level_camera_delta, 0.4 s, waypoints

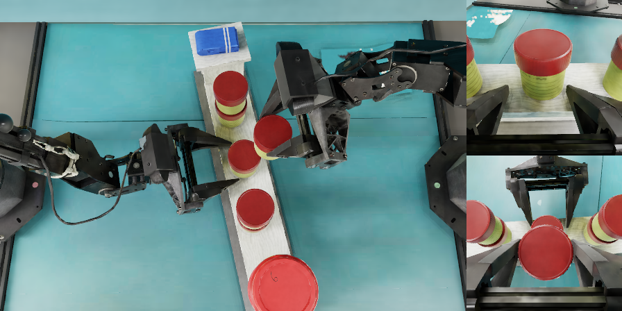R 54 564 205, -65 75 -12, -17 0 98, 54. L -15 697 197, 95 24 20, 20 0 -98, 63. Camera 797, -1 96 29, 100 1 0

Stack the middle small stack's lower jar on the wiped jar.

R467515496501500501486 L454459489500501498501
